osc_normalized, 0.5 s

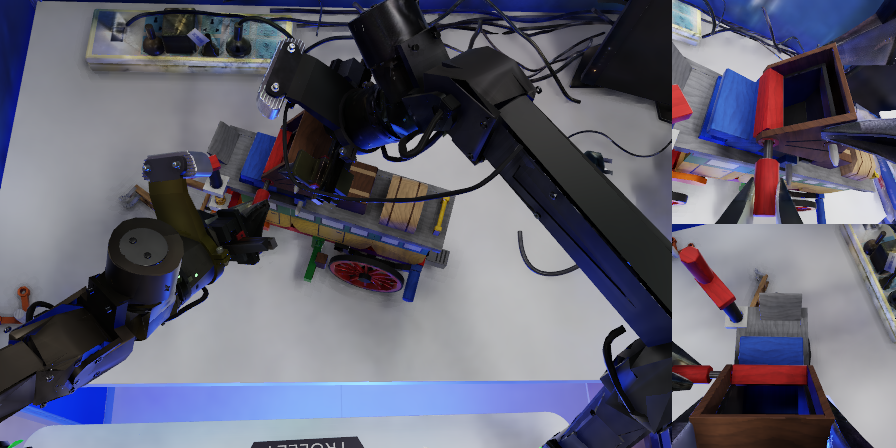R 341 -1 242, 20 61 -77, 95 -33 -1, 70. L 282 48 203, 71 -57 -41, -25 -75 61, 15. Camera -4 10 856, 38 -7 -92, -4 -100 6

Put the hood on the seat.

[0.000, 0.000, 0.000, 0.000, 0.000, 0.000, 0.34, 0.060, -0.017, 0.000, 0.000, 0.000, 0.000, 1.00]
